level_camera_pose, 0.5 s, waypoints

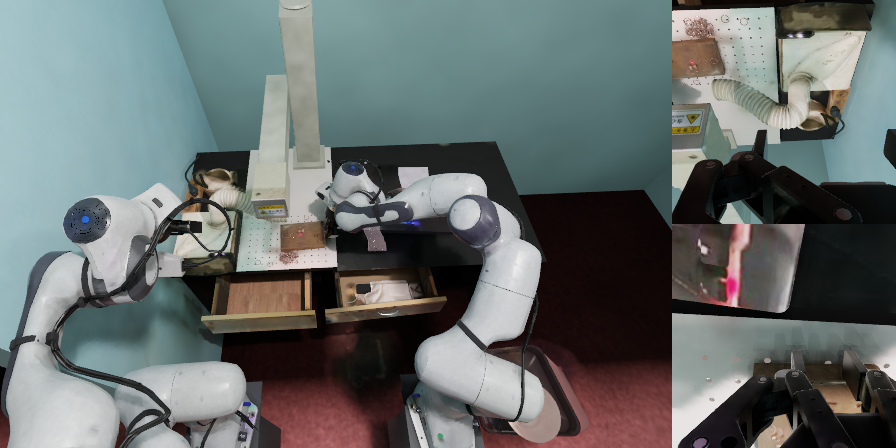R -34 1129 726, -24 97 -4, 11 -1 -99, 35. L -389 725 477, -5 85 52, -100 -4 -3, 88. Camera 1150, 0 83 56, 100 0 0
R492782432476597496511499401035 L403681369495585552400496497088

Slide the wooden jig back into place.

R484783431476597498509500400035
